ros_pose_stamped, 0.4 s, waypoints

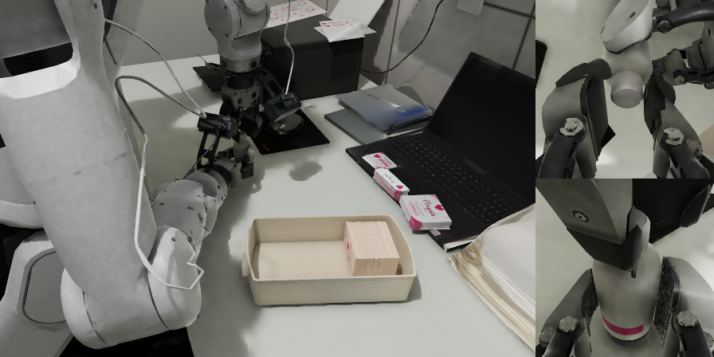R 296 115 55, 68 73 -8, 73 -68 0, 40. L 294 112 105, -1 0 -100, -90 -44 0, 21. Camera 58 -647 551, 30 76 -58, 93 -36 0
right_pose: {position: {x: 0.2965, y: 0.1152, z: 0.0547}, orientation: {x: -0.674, y: -0.295, z: -0.622, w: 0.270}}
right_gripper: {position: 0.0397}
left_pose: {position: {x: 0.2936, y: 0.1124, z: 0.1051}, orientation: {x: -0.848, y: 0.530, z: 0.003, w: 0.000}}
left_gripper: {position: 0.0211}

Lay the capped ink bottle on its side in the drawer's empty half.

right_pose: {position: {x: 0.2963, y: 0.1133, z: 0.0522}, orientation: {x: -0.674, y: -0.295, z: -0.621, w: 0.269}}
right_gripper: {position: 0.0000}
left_pose: {position: {x: 0.2937, y: 0.1125, z: 0.1073}, orientation: {x: -0.696, y: 0.718, z: 0.002, w: -0.002}}
left_gripper: {position: 0.0140}
